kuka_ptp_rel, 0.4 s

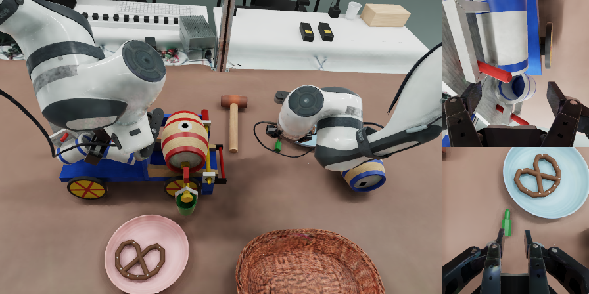R joints 69 30 -28 -119 -38 152 95, 509 -156 75, 46 -23 -86, -29 -95 10, 29. L joints -28 -16 -10 -152 39 131 35, 379 378 203, 32 41 -85, -94 22 -25, 76. Camera -107 182 745, 65 -14 -75, -9 -99 10

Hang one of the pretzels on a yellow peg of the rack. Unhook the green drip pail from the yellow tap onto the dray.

R: PTP_REL {A1 -17.77, A2 2.30, A3 11.67, A4 11.00, A5 17.96, A6 -11.68, A7 -29.27}
R: GRIP(28.7)
L: PTP_REL {A1 -4.24, A2 -4.36, A3 -0.28, A4 2.75, A5 -7.11, A6 -6.67, A7 3.07}
